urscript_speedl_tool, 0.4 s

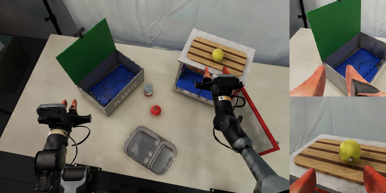R 266 663 421, 3 14 99, 100 0 -3, 61. L -259 657 282, -3 39 92, 100 1 2, 25. Camera 970, 0 90 43, 100 0 0

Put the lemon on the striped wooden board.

speedl(in_tool([0.007, 0.027, 0.013, -0.11, -0.04, 0.01]), a=5) # right
rq_move(99) # right
speedl(in_tool([0.000, 0.000, 0.000, 0.00, 0.00, 0.00]), a=5) # left
rq_move(188) # left
